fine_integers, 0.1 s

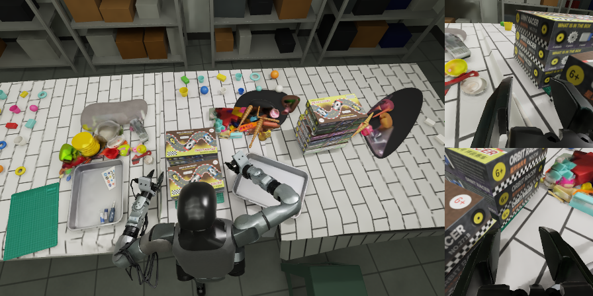R 350 -108 73, 66 61 -43, 67 -74 -2, 40. L 297 223 66, 95 -31 -9, -30 -95 5, 40. Camera -146 -48 1065, 49 -2 -87, -3 -100 1
34956,-10771,7316,-22099,-8451,-13815,4037,29663,22294,6626,21397,-2790,19287,4006

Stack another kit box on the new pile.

30704,-10570,6770,-21523,-8894,-13806,4129,25068,21018,6965,20621,-2948,20361,4071
